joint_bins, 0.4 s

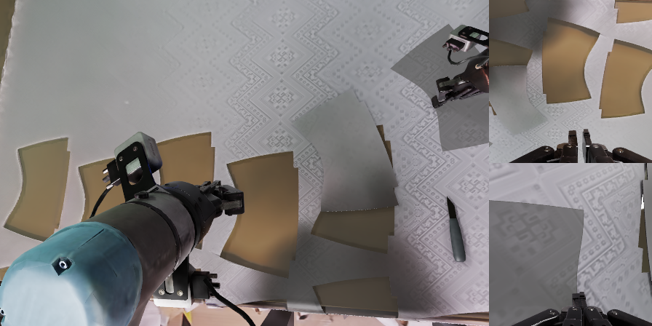R joints 91 -51 89 -123 -66 -9, 656 -82 19, -7 40 -91, -15 90 41, 0. L joints 65 -116 119 -111 -81 -24, 419 326 320, 35 1 -94, -2 100 0, 9. Camera 359 172 806, 20 21 -96, 4 -98 -21

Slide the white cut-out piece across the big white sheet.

128 121 123 141 128 128 118 121 180 120 108 112 121 0
